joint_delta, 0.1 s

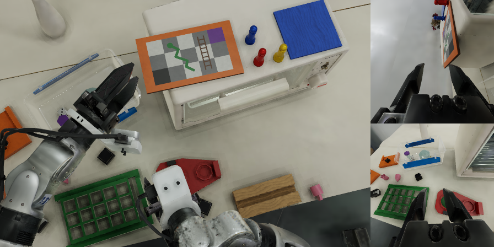R joints -36 -4 40 -34 75 48 -87, 243 46 91, 77 27 -57, 24 -96 -13, 29. L joints -66 63 -48 8 14 -22 1, 390 49 218, 64 -77 -1, -2 0 -100, 46. Camera 142 16 819, 25 -5 -97, -21 -98 0

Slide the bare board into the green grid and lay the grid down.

R510550535556414523531501 L499496499508513510507501
